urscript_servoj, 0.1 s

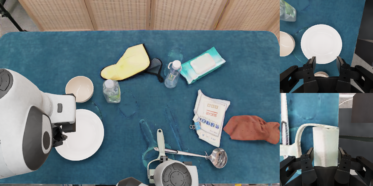R joints -31 -60 100 -173 96 121 23, 216 -118 35, 1 0 -100, -100 1 -1, 50. L joints 28 -35 -36 -155 -24 123 51, 359 200 243, 0 0 -100, -100 -10 0, 45. Camera 226 -34 874, 36 0 -93, -2 -100 0
servoj([-0.5439, -1.0468, 1.7497, -3.0108, 1.6724, 2.1185, 0.4010]) # right
rq_move(105) # right
servoj([0.4854, -0.6108, -0.6266, -2.7084, -0.4168, 2.1496, 0.8838]) # left
rq_move(120) # left

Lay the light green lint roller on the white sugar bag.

servoj([-0.4083, -1.0776, 1.5250, -3.0541, 1.4729, 2.0660, 0.4853]) # right
rq_move(226) # right
